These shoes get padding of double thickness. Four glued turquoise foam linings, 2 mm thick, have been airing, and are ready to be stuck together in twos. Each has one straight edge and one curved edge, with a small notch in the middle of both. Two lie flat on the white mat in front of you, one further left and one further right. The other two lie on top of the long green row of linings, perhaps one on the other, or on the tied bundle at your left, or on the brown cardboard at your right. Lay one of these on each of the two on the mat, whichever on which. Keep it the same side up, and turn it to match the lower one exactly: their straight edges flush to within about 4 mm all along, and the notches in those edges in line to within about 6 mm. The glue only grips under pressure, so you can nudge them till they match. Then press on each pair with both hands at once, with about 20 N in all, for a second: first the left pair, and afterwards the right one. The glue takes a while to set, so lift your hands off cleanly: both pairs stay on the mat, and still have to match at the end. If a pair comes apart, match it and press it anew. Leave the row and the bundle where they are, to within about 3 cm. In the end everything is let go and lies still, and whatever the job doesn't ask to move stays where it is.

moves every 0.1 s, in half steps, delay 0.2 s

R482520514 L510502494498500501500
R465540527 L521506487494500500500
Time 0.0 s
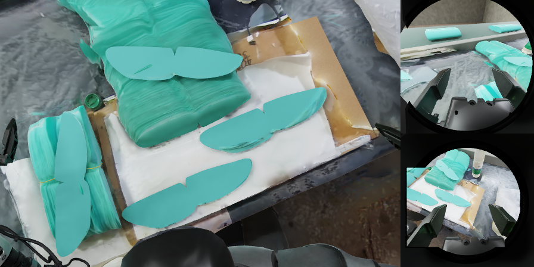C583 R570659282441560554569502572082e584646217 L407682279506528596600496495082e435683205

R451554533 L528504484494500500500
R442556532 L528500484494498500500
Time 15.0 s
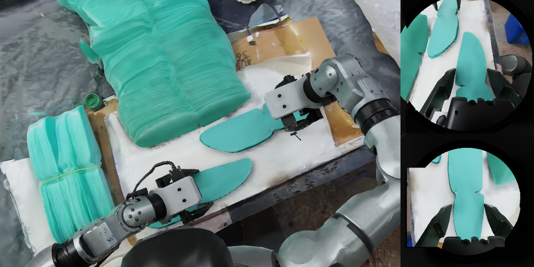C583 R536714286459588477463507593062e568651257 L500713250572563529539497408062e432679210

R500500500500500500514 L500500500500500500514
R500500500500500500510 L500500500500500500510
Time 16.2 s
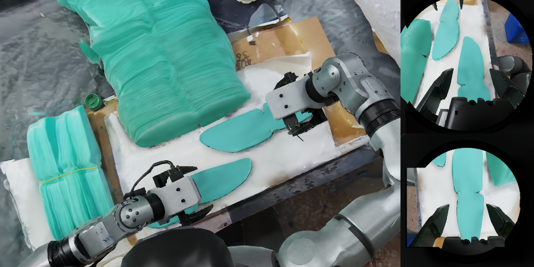C583 R535709283460589477462507592072e570647256 L498709249571565527537498407072e430676211

R455484458501492508460 L483492490499512507460
R451488453501492508460 L480492487499514507460
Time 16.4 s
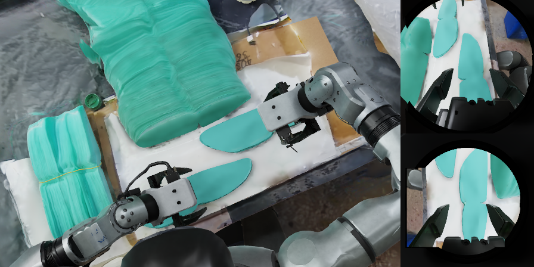C583 R531707278458587475459506591072e571645254 L496708248569568524534499406072e429674212

R441486439501490508460 L471492486500516511460
R457488457500494506461 L482492492500512506462
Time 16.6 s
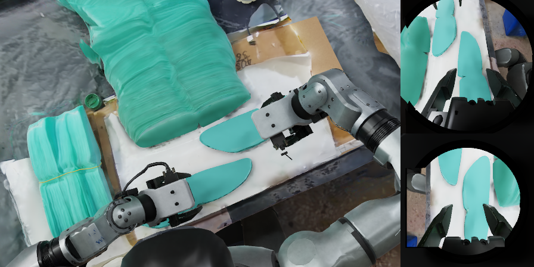C583 R527706274457587474457505590039e572643254 L494708247569570520531498405038e428672211

R458492454500494506473 L483494494501512508474
R454498450501492508491 L478496494501514508492
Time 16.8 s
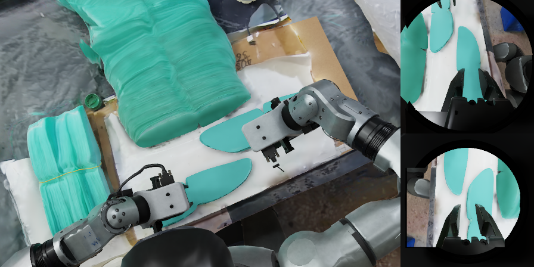C583 R523705270456586473454504589009e572643253 L491708245567572517527498404008e427670211

R444498436500488511500 L470500490501516513500e486462497
R460500454499492507500 L482500492500512506500
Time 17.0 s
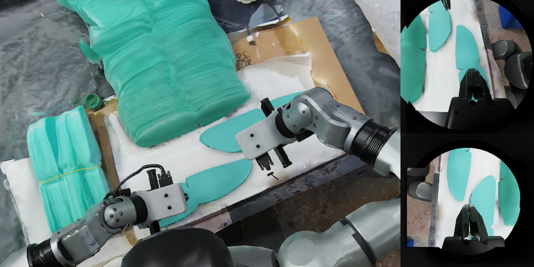C583 R518705265455585473452503588000e572643253 L489707245565574514522499403000e425667211

R462512455498492505500 L486506493499510507500
R463522457500492504500 L486512493498510505500
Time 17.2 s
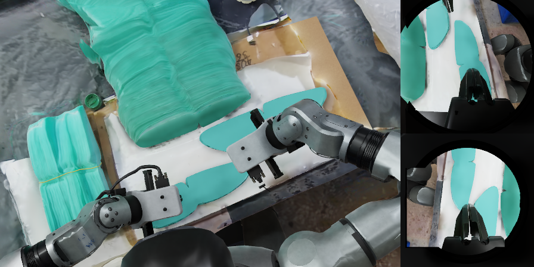C583 R515705261454584472450502587000e572643254 L487707244564576512519500402000e425665210

R464526452500490506500e492540512 L481514495499510509500
R474526461500492504500e494538507 L482512499500508506500
